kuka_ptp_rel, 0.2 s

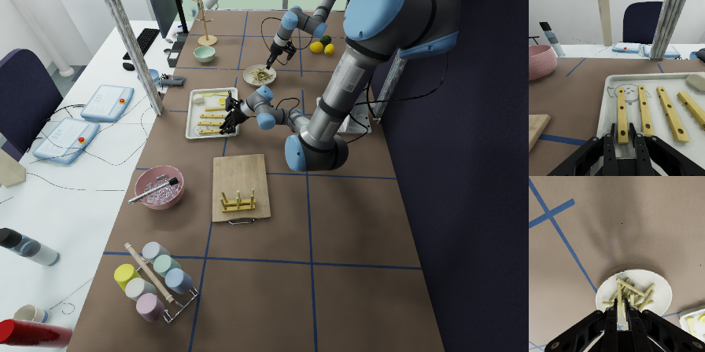R joints 25 -84 116 -81 85 -87, 398 -326 76, 35 -13 -93, 36 93 1, 16. L joints -27 -131 -70 -122 -62 -76, 622 144 20, 73 9 -68, 11 -99 -1, 32. Camera 357 1109 1015, 3 -57 -82, -100 -4 -1

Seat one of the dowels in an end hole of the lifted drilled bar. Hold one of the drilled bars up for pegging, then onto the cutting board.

R: PTP_REL {A1 0.21, A2 0.34, A3 -1.63, A4 1.29, A5 0.21, A6 0.16}
R: GRIP(15.5)
L: GRIP(31.9)
